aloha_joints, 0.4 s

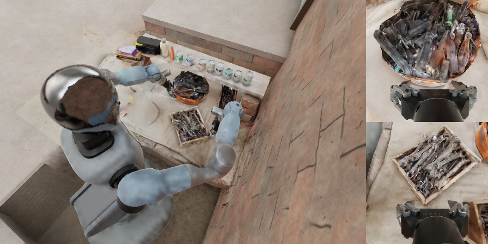R joints 12 77 -56 45 4 5 -73, 568 -16 95, -15 27 -95, 84 54 2, 87. L joints 19 -39 22 -59 -44 38 22, 602 424 25, 45 -15 -88, -37 -93 -3, 104. Camera 36 -417 1273, 31 41 -86, 79 -61 0
[0.328, -0.688, 0.386, -1.034, -0.767, 0.655, 0.377, 1.00, 0.212, 1.348, -0.984, 0.784, 0.068, 0.082, -1.271, 0.84]

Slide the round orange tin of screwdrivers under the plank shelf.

[0.287, -0.731, 0.396, -1.005, -0.760, 0.659, 0.360, 1.00, 0.212, 1.348, -0.984, 0.784, 0.068, 0.082, -1.271, 0.83]
